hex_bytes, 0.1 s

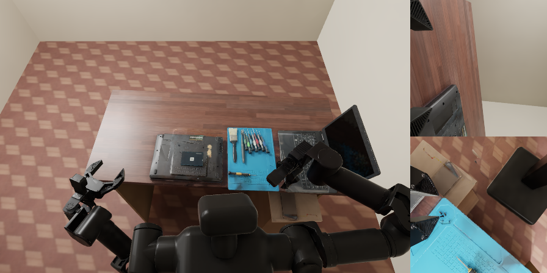R 314 1032 397, -3 100 -3, -62 1 78, 30. L -398 976 465, 35 25 90, 93 1 -37, 103. Camera 1098, -1 85 52, 100 1 0

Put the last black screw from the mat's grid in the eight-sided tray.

7D87C47937F78428AE666800800800800800800000
